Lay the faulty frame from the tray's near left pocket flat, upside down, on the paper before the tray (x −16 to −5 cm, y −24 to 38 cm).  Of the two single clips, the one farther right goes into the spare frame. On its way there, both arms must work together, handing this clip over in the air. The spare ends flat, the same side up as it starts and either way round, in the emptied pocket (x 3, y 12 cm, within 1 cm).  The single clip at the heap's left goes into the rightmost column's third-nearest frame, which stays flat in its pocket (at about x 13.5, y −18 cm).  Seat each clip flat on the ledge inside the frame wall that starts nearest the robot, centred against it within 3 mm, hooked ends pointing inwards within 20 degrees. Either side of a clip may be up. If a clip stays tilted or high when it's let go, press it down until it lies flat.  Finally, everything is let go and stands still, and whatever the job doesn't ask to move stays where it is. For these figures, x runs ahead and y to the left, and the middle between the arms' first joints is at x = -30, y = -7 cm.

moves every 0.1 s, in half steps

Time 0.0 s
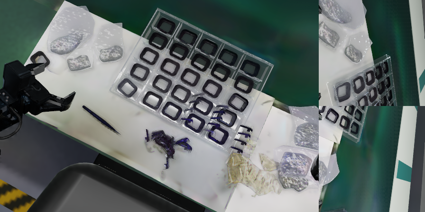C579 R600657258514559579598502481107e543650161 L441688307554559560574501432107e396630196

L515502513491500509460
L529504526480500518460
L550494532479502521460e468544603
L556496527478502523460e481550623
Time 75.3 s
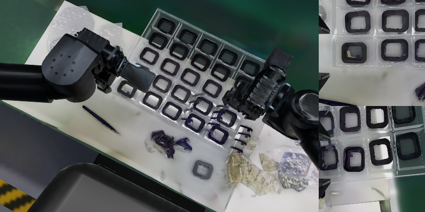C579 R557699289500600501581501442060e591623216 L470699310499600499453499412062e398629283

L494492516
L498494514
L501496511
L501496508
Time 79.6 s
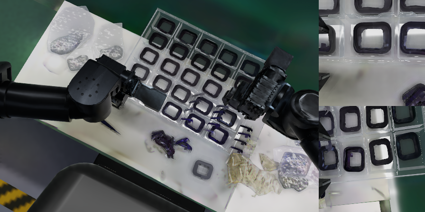C579 R557699289500600501581501442060e591623216 L477715301499600500453499412062e406638277

L504500505
hold
hold
L496484495
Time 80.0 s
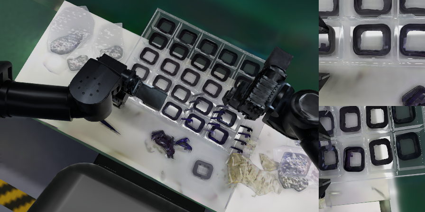C579 R557699289500600501581501442060e591623216 L477714301499600500453499412062e406638278

L491468491
L491454495
L494446501
L481442531
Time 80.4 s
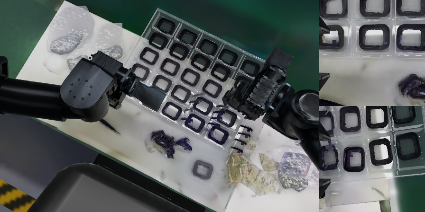C579 R557699289500600501581501442060e591623216 L475704301499600499452498412062e403634280

L467444559
L471462557
L484480533
L491492515
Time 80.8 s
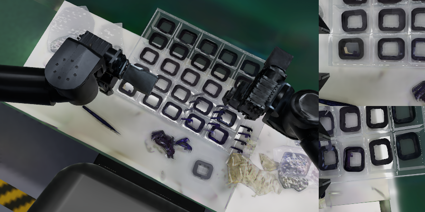C579 R557699289500600501581501442060e591623216 L471699308499600499453499412062e399630283

L491494515
L493494514
L493494514
L493496514
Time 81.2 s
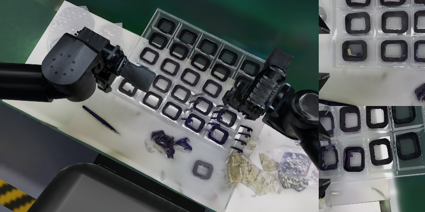C579 R557699289500600501581501442060e591623216 L470698310499600499453499412062e398629283

L492496517
L494496511
L497498508
L498498505
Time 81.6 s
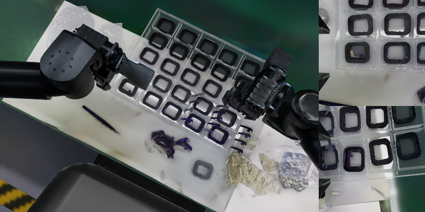C579 R557699289500600501581501442060e591623216 L469698311499600499453499412062e398628283

L498498505
L500498504
L499498503
hold
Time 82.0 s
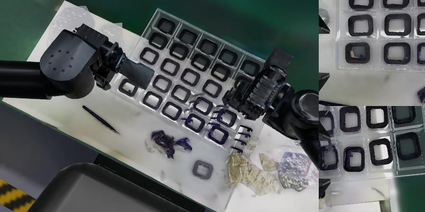C579 R557699289500600501581501442060e591623216 L469698311499600500453499412062e398628283

hold
hold
hold
hold
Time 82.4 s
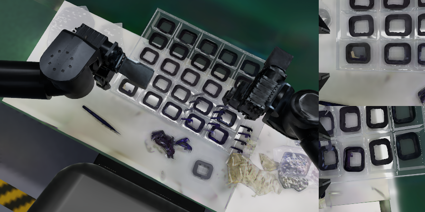C579 R557699289500600501581501442060e591623216 L469698312499600500453499412062e398628283

hold
hold
hold
hold
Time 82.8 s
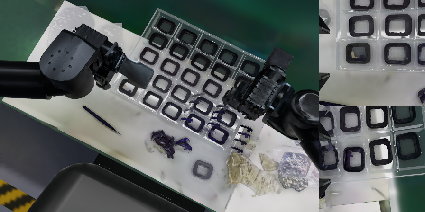C579 R557699289500600501581501442060e591623216 L469698312499600500453499412062e398628283

done
